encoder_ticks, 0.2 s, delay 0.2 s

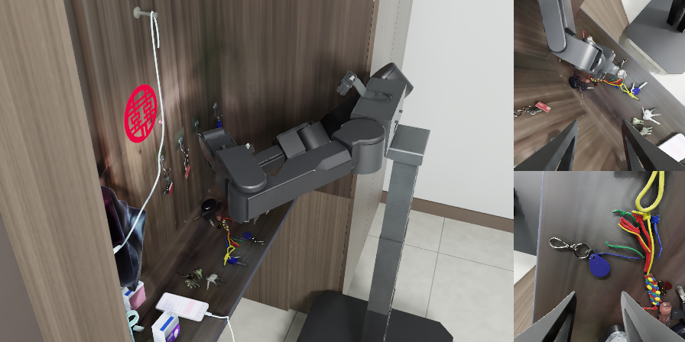R joints -44 1 68 -55 -24 56 69, 403 41 74, 1 0 -100, 95 31 1, 44. L joints 87 -57 -85 102 5 -68 17, 397 203 388, 2 -56 -83, -66 62 -43, 45. Camera -212 1463 1355, 31 -76 -56, -93 -38 0
1543,2059,2820,1418,1779,2682,2831,44,3041,1403,1083,3211,2101,1278,2247,45

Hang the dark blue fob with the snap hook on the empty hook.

1545,2036,2848,1494,1856,2676,2725,56,3041,1403,1083,3211,2101,1278,2247,46
